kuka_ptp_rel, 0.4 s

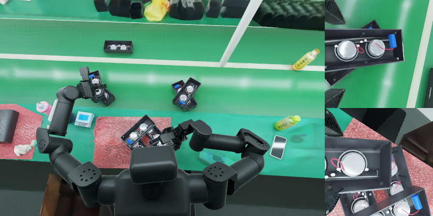R joints -44 -56 67 -148 1 55 69, 234 -51 145, -17 38 -91, 90 44 2, 92. L joints -56 52 -42 -75 106 60 51, 593 408 160, 48 12 -87, 22 -98 -1, 108. Camera 51 -47 1244, 34 2 -94, 0 -100 -2

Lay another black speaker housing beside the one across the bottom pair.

R: PTP_REL {A1 -7.06, A2 16.18, A3 9.06, A4 6.49, A5 6.25, A6 -1.23, A7 7.75}
R: GRIP(51.8)
L: PTP_REL {A1 -2.94, A2 -4.06, A3 1.19, A4 8.49, A5 -4.15, A6 0.62, A7 -1.09}
